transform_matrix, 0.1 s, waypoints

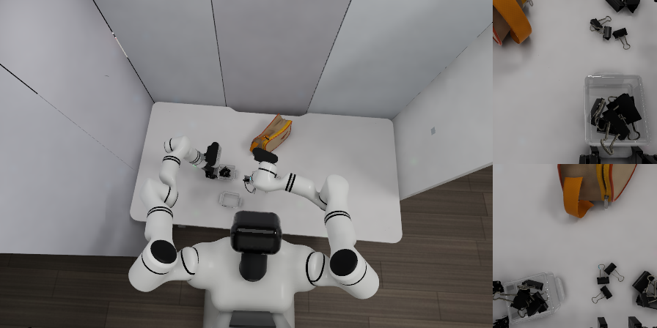R 325 7 86, 15 13 -98, -31 -94 -17, 29. L 393 174 17, 0 -33 -94, -100 8 -2, 39. Camera 15 12 1276, 32 2 -95, 4 -100 0
right matrix: 0.938 -0.312 0.148 0.325 -0.331 -0.935 0.127 0.007 0.099 -0.168 -0.981 0.086; gripper: 0.029
left matrix: -0.081 -0.997 -0.004 0.393 -0.940 0.078 -0.333 0.174 0.332 -0.023 -0.943 0.017; gripper: 0.039

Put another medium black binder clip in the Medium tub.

right matrix: 0.840 -0.540 0.060 0.306 -0.542 -0.839 0.043 -0.022 0.027 -0.069 -0.997 0.088
left matrix: -0.087 -0.996 0.002 0.393 -0.943 0.082 -0.322 0.174 0.321 -0.030 -0.947 0.017; gripper: 0.000
